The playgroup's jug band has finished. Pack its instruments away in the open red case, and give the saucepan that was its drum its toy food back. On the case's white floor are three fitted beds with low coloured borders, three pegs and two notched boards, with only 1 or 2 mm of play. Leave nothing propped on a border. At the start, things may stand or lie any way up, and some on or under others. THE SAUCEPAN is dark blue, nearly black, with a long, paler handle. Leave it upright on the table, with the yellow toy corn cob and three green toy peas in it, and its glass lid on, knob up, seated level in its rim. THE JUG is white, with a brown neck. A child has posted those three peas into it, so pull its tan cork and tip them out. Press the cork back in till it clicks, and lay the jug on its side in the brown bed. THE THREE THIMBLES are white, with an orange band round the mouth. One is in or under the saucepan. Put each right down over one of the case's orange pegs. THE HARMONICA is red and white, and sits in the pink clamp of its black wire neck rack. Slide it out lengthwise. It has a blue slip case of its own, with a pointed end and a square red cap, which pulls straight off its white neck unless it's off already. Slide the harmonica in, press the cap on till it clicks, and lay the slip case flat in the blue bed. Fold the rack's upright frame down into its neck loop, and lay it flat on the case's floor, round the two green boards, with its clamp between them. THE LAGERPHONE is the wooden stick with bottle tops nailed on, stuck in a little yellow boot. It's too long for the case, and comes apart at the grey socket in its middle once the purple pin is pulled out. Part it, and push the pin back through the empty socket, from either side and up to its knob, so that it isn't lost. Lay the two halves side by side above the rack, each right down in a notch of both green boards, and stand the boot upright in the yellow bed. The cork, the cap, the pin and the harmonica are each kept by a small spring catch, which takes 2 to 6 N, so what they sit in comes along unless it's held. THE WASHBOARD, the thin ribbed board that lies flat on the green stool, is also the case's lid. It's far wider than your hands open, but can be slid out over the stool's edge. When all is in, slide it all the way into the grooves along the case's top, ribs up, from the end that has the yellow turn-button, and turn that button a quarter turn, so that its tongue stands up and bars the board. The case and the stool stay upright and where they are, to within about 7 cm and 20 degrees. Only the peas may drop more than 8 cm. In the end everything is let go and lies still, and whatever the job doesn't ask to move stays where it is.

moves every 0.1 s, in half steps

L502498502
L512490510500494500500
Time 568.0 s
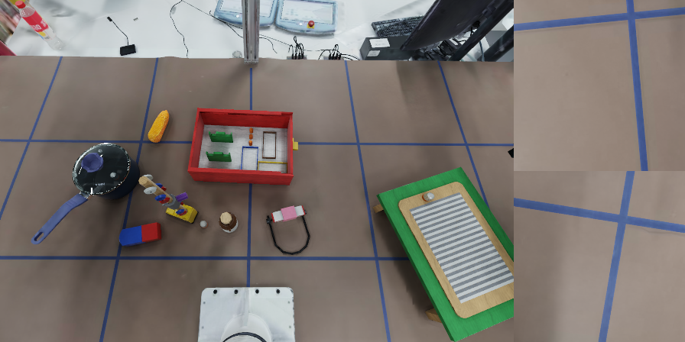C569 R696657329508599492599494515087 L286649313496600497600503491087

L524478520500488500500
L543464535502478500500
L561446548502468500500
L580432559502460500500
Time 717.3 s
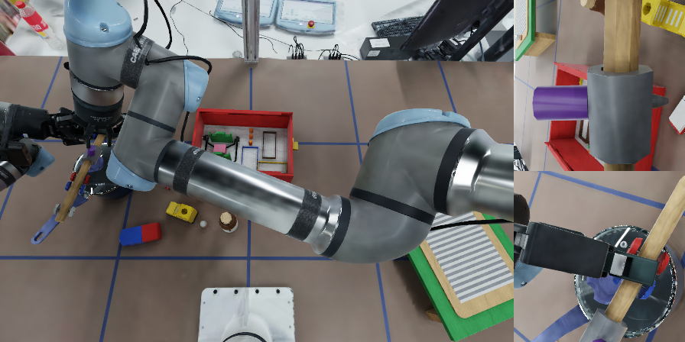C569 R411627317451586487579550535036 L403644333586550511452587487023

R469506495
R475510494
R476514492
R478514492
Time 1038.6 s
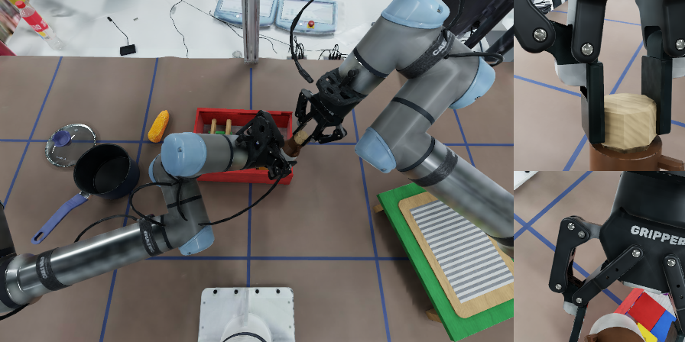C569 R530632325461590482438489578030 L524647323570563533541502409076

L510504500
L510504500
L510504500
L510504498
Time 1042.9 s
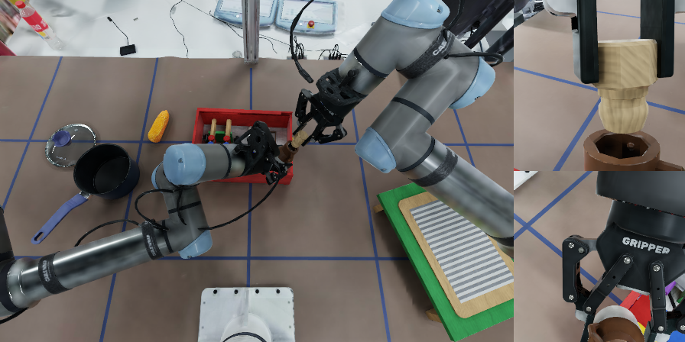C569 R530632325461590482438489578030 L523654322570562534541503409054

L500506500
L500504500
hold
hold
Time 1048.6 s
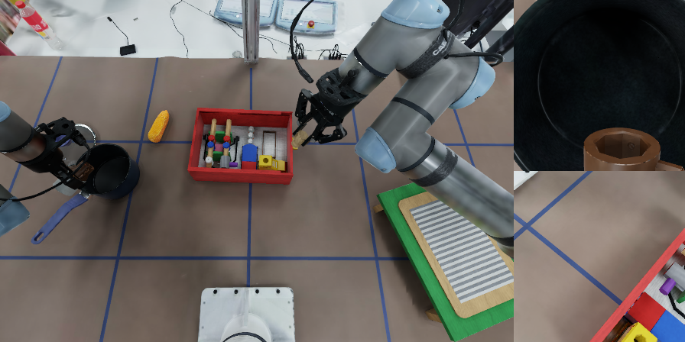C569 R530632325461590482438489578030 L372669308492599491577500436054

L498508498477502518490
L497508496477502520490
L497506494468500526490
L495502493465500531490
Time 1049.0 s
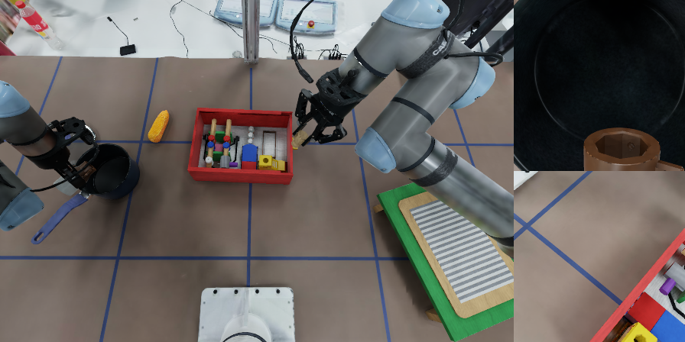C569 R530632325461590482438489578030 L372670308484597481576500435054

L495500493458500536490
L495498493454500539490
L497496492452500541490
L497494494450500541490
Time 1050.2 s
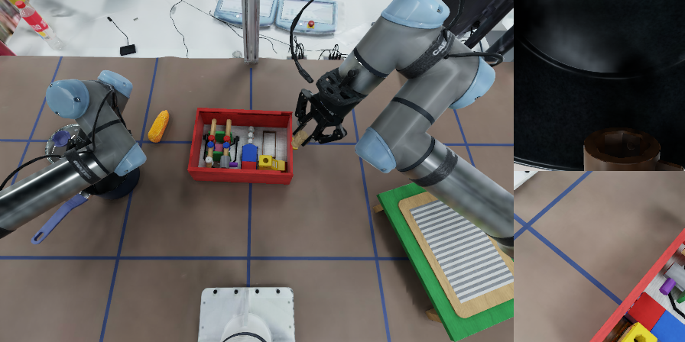C569 R530632325461590482438489578030 L372669307446555436576500435054

L505492503470500526490
L505494503472500523490
L505494505474500523490
L505496503480500516490
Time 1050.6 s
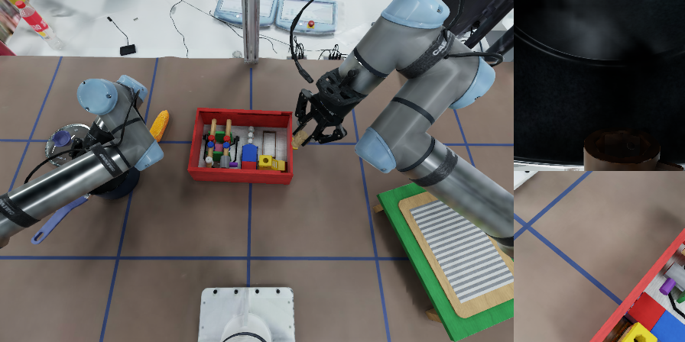C569 R530632325461590482438489578030 L372668308441541430576500436054

L505496503482500515490
L505498503482500515490
L505498503480500516490
L505498505479500518490
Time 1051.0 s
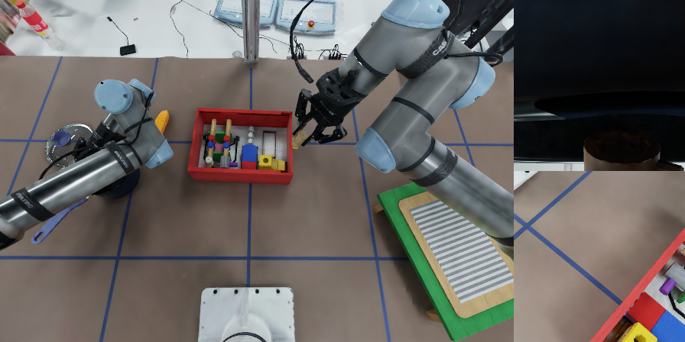C569 R530632325461590482438489578030 L373668308439532427577500436054

L505498503480500516490
L505498503486500513490
L502498502489500508490
L502498500495502505490
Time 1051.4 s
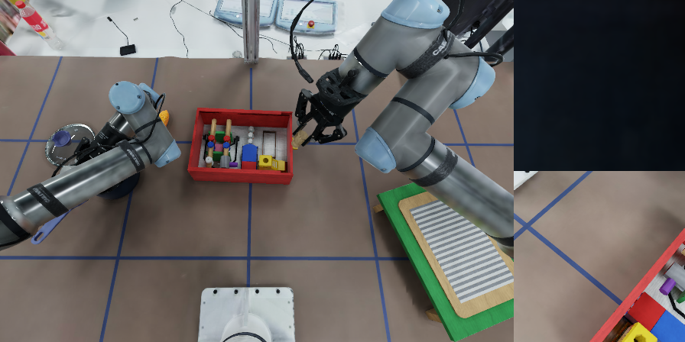C569 R530632325461590482438489578030 L373668309438524426577500436054

hold
hold
hold
hold
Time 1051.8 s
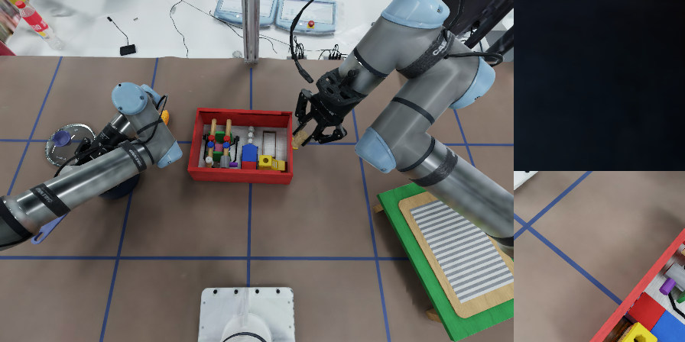C569 R530632325461590482438489578030 L373668309437523426576500435054

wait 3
L494498509504498497490
L479490532514500489490
L457474565528500477490
L432452599547500465490
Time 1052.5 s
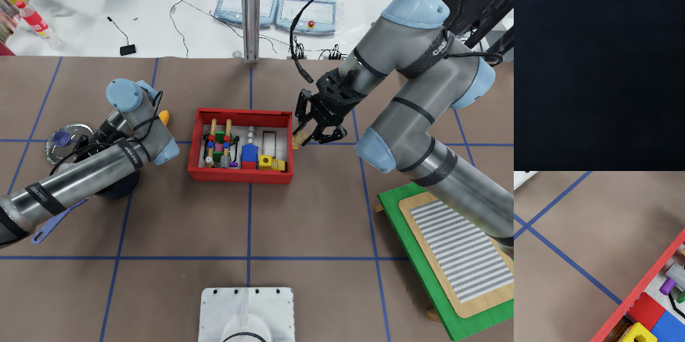C569 R530632325461590482438489578030 L372667312437529427576500435054

L413424625563502454490
L403394639574506450490
L401368638582508449490
L408352624581510451490
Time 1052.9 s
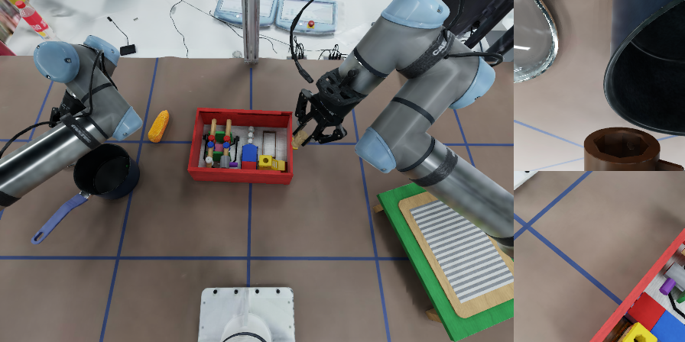C569 R530632325461590482438489578030 L361656328445559441575504434054

L423354601572510459490
L442378571558508469490
L461414545539504479490
L476448525522502488490
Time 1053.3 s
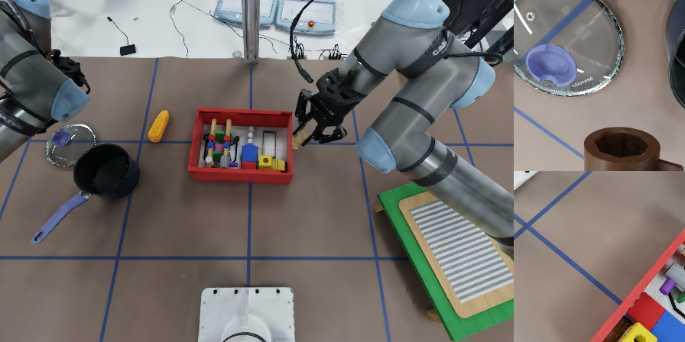C569 R530632325461590482438489578030 L354642338453579461573510433054

L486472513511500494490
L491486506506500497490
L494494503
L496496503
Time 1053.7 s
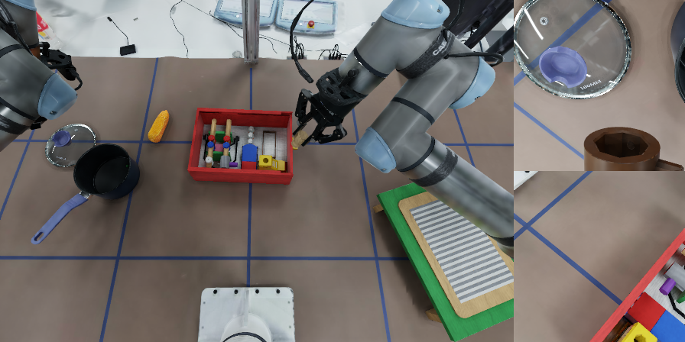C569 R530632325461590482438489578030 L353639339455581464573511433054

L496498501
hold
hold
hold
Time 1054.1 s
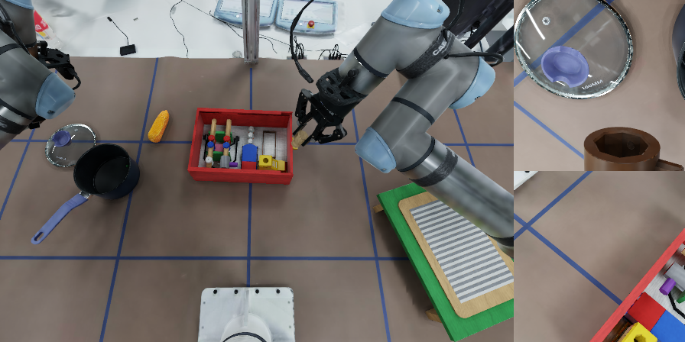C569 R530632325461590482438489578030 L352639339455582464574511433054

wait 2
L500506500
L500518498504502497490
L497538496509502496490
L496562491517504491490
L499584482524504488490
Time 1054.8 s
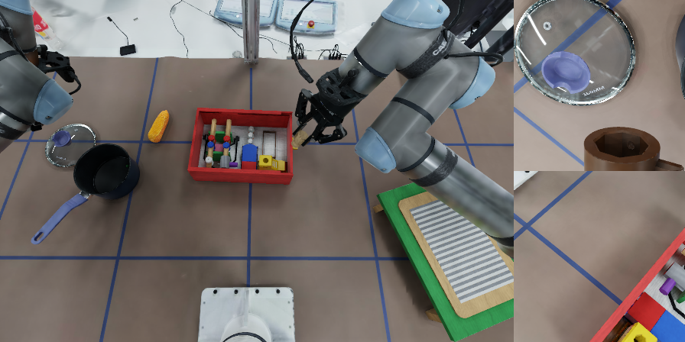C569 R530632325461590482438489578030 L351643338456584467573512433054

L501600473529504483490
L505608462533504478490
L513608449536504473490
L521602433537504469490
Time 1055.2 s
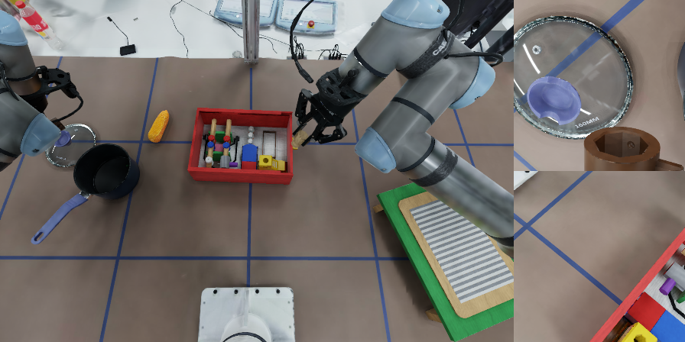C569 R530632325461590482438489578030 L351655335463591480574515434054

L530588419536504465490
L540572406534504461490
L548552394531504458490
L555532385529502456490
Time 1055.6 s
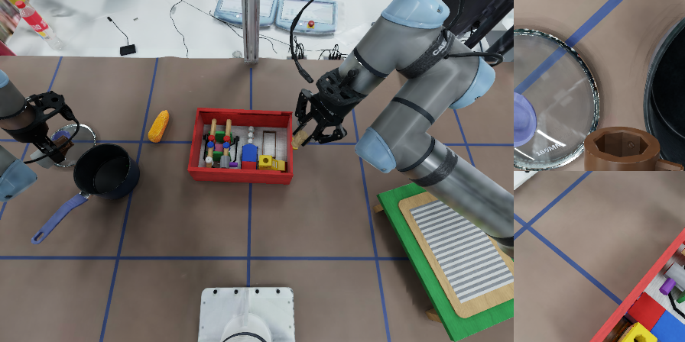C569 R530632325461590482438489578030 L354664326475596493575514435054

L558512380525502457490
L558496380521502458490
L557482384515502461490
L550476396512502465490
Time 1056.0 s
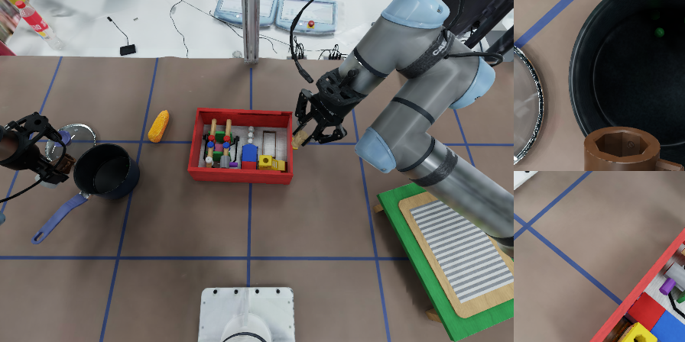C569 R530632325461590482438489578030 L362665311494600504576507436054

L543474411507500470490
L533478433504500479490
L523484455503500485490
L514490473503500491490
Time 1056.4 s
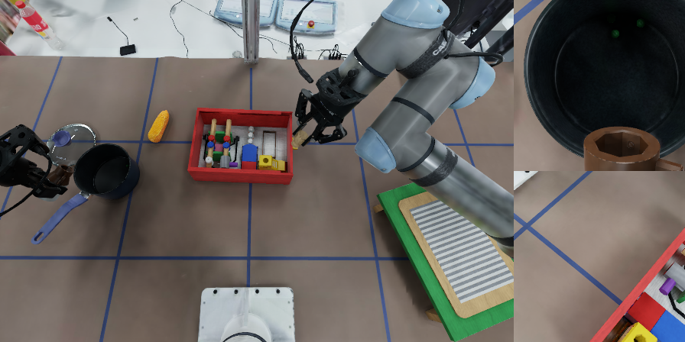C569 R530632325461590482438489578030 L365663303504600506577501436054

L510496486
L507498493
L503500495
hold
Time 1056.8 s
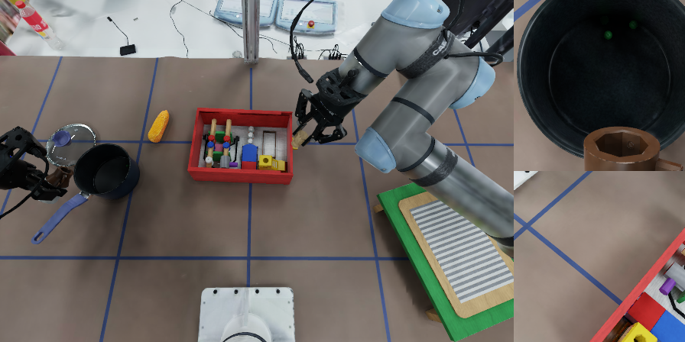C569 R530632325461590482438489578030 L366662301506600507577500436054

hold
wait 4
L516502511502504498490
L562508538509512494490
L635516573518522487490
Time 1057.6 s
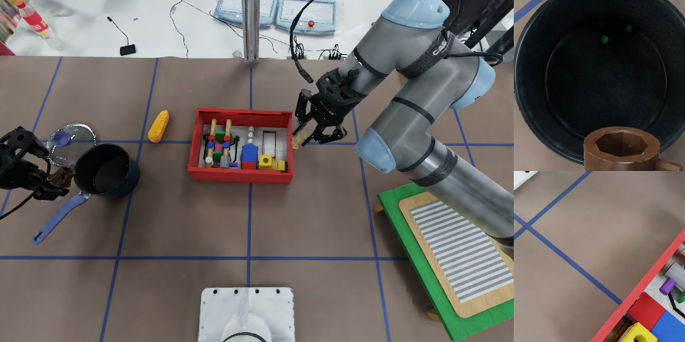C569 R530632325461590482438489578030 L369662302507599508575500434054

L722520607530534474490
L699516592526530477490
L770510602533536468490
L710504574526526475490
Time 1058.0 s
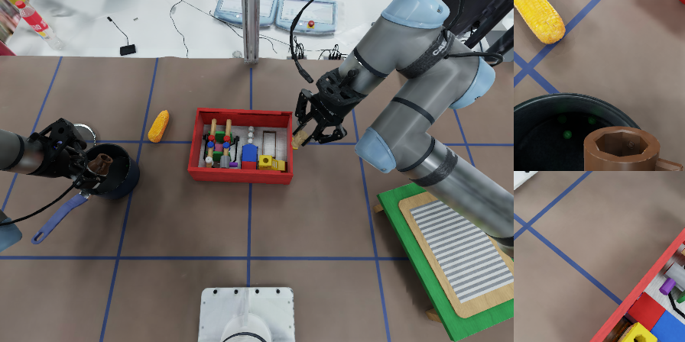C569 R530632325461590482438489578030 L390664312516597517567501426054

L786492577532532464490
L725490555525524471490
L802470554531530458490
L736474535523522468490
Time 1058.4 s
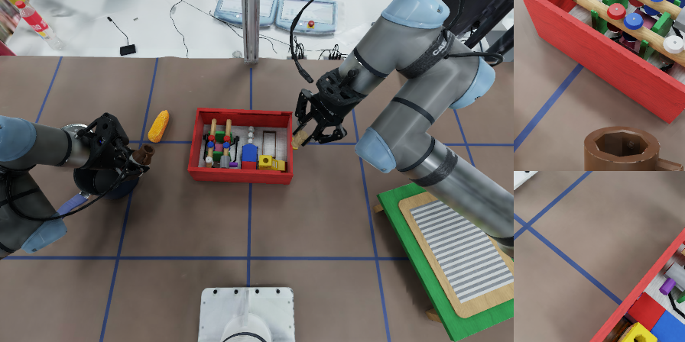C569 R530632325461590482438489578030 L424663322534590526557503418054

L803450527526526455490
L734458515520520466490
L783436504523522455490
L715448498518516466490
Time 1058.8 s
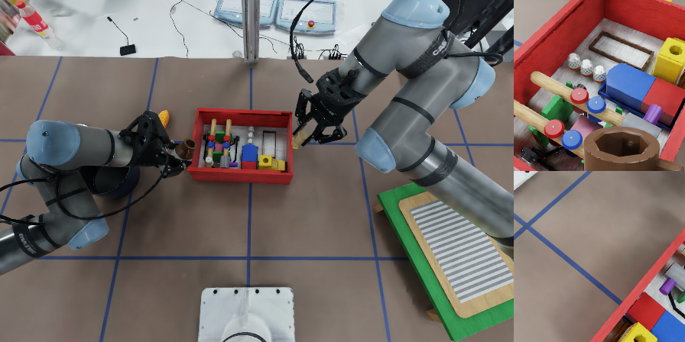C569 R530632325461590482438489578030 L452659324548582530550502413054

L744430487519516460490
L736422480517514458490
L705428478514512463490
L649444482509508472490
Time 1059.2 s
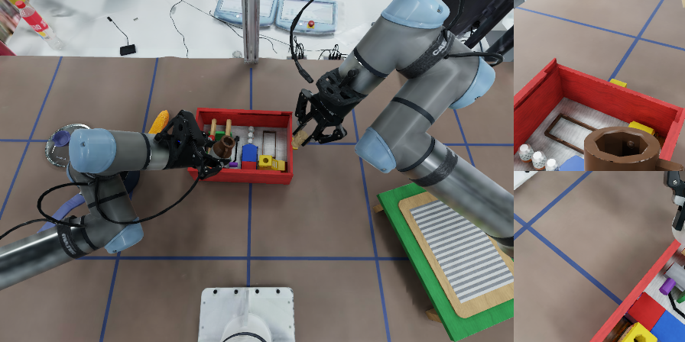C569 R530632325461590482438489578030 L483649322564569532544501410054

L593464487505506483490
L550480493503504491490
L524492498
L512496498
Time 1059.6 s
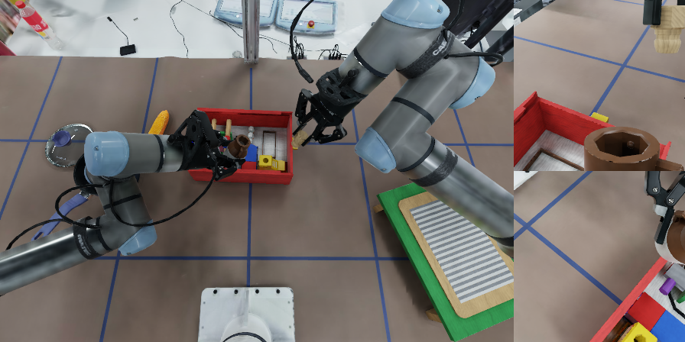C569 R530632325461590482438489578030 L492646321569565532542500409054

L506500499
hold
hold
hold
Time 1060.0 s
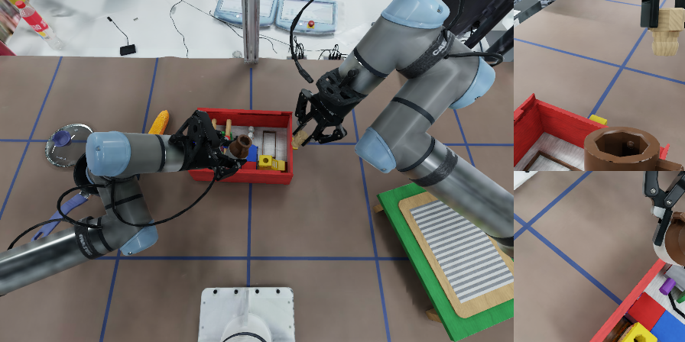C569 R530632325461590482438489578030 L492646321569565532542500409054

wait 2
L535514504
L617544506
L700568503
L721572499
L680554496
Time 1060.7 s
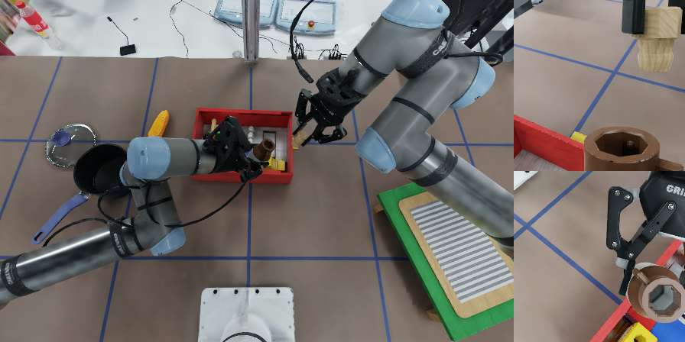C569 R530632325461590482438489578030 L510653322569565532542500409054

L621534495
L566516496
L532508498
L516502499
